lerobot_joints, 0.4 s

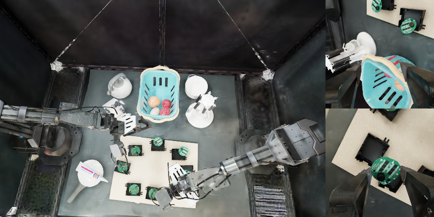R joints 23 9 16 0 55 -10, -162 -92 103, -8 15 -99, 84 55 1, 41. L joints 4 -14 37 5 24 85, 42 55 198, 7 -70 -71, -8 71 -70, 57. Camera -149 -20 959, 34 1 -94, 4 -100 1
{"right_j1.pos": 23.4, "right_j2.pos": 8.6, "right_j3.pos": 16.4, "right_j4.pos": -0.3, "right_j5.pos": 55.5, "right_j6.pos": -9.7, "right_grip.pos": 65, "left_j1.pos": 4.0, "left_j2.pos": -14.3, "left_j3.pos": 36.7, "left_j4.pos": 5.0, "left_j5.pos": 24.0, "left_j6.pos": 85.4, "left_grip.pos": 91}

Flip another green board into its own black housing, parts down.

{"right_j1.pos": 17.8, "right_j2.pos": 1.3, "right_j3.pos": 21.1, "right_j4.pos": -0.2, "right_j5.pos": 46.0, "right_j6.pos": -8.1, "right_grip.pos": 48, "left_j1.pos": 4.0, "left_j2.pos": -14.3, "left_j3.pos": 36.7, "left_j4.pos": 5.0, "left_j5.pos": 24.0, "left_j6.pos": 85.4, "left_grip.pos": 92}
